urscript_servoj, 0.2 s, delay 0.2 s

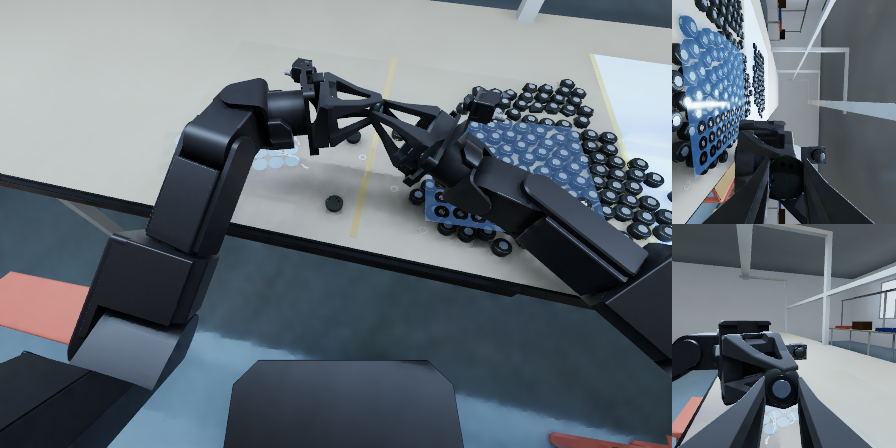R joints -25 32 43 -97 -42 22 -16, 545 -39 149, 45 83 34, 88 -48 0, 24. L joints 26 -9 -20 97 109 28 -60, 552 -26 151, 11 -99 1, 0 1 100, 24. Torso joints 120. Base. Camera 217 24 422, 50 0 -87, 0 -100 0
servoj([-0.4319, 0.5669, 0.7524, -1.6891, -0.7244, 0.3761, -0.2741]) # right
rq_move(194) # right
servoj([0.4600, -0.1606, -0.3468, 1.6860, 1.9095, 0.4842, -1.0483]) # left
rq_move(193) # left
set_torso([0.120])
set_base([0.000, 0.000, 0.0000])

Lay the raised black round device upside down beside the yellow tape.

rq_move(150) # right
rq_move(219) # left
set_base([0.000, 0.000, 0.0001])
